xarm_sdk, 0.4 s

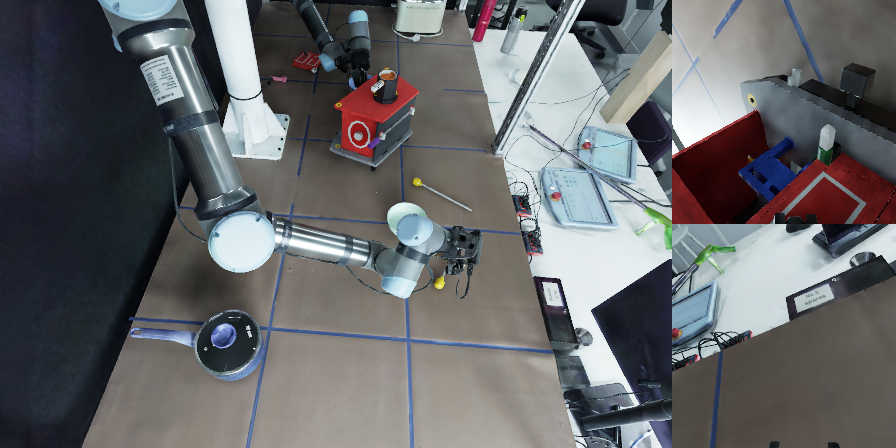R 753 -583 120, 65 23 -72, -15 -89 -42, 35. L 430 74 161, 13 -82 -56, 44 55 -71, 16. Camera 404 -1125 1024, -3 57 -82, 100 7 1
right.set_servo_cartesian([753.2, -582.7, 119.8, -149.5, -33.3, -27.3])
right.set_gripper_position(343)
left.set_servo_cartesian([429.7, 73.9, 160.8, -128.2, 25.6, 170.1])
left.set_gripper_position(158)

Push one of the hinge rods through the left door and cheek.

right.set_servo_cartesian([730.9, -604.4, 103.9, -163.3, -39.8, 0.7])
right.set_gripper_position(341)
left.set_servo_cartesian([429.6, 73.9, 160.9, -128.2, 25.6, 170.0])
left.set_gripper_position(0)
